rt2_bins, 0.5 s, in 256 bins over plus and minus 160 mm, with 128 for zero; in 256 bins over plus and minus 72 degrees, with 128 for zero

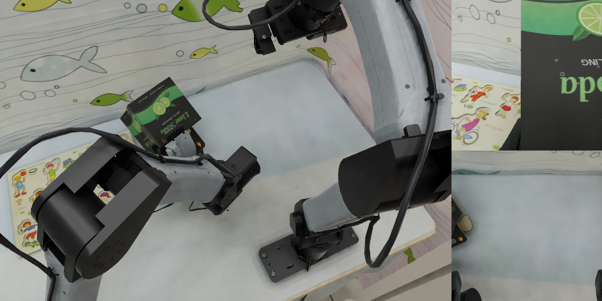R 273 -278 312, 47 -1 -88, -1 -100 1, 98. L 289 -20 97, 91 39 -13, 38 -92 -3, 2. Camera -120 11 709, 48 -22 -85, -41 -91 0

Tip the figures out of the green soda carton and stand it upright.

0 128 128 128 128 128 128 0 128 128 128 128 128 128 255
